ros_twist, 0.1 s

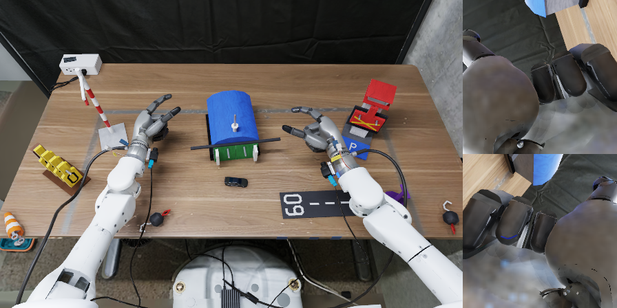R 548 -140 192, 32 89 -33, -87 41 26, 76, tips -91 -122 224, -89 -212 224, -38 -138 130, -17 -140 127, 0 -150 119. L 644 194 155, 40 -91 7, 83 34 -44, 95, tips -69 119 218, -73 232 216, -22 148 125, -2 150 121, 15 159 110. Camera 22 35 869, 53 -1 -85, -2 -100 0

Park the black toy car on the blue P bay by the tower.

right_twist: {linear: {x: -0.182, y: 0.156, z: -0.107}, angular: {x: -1.12, y: 0.05, z: 0.28}}
right_gripper: {position: 0.065}
right_thumb: {thumb_x: 0.009, thumb_y: -0.020, thumb_z: 0.002}
right_index: {index_x: 0.009, index_y: 0.027, index_z: 0.004}
right_middle: {middle_x: 0.000, middle_y: 0.000, middle_z: 0.000}
right_ring: {ring_x: 0.000, ring_y: 0.000, ring_z: 0.000}
right_little: {little_x: 0.000, little_y: 0.000, little_z: 0.000}
left_twist: {linear: {x: 0.000, y: 0.000, z: 0.000}, angular: {x: 0.00, y: 0.00, z: 0.00}}
left_gripper: {position: 0.095}
left_thumb: {thumb_x: 0.000, thumb_y: 0.000, thumb_z: 0.000}
left_index: {index_x: 0.000, index_y: 0.000, index_z: 0.000}
left_middle: {middle_x: 0.000, middle_y: 0.000, middle_z: 0.000}
left_ring: {ring_x: 0.000, ring_y: 0.000, ring_z: 0.000}
left_little: {little_x: 0.000, little_y: 0.000, little_z: 0.000}
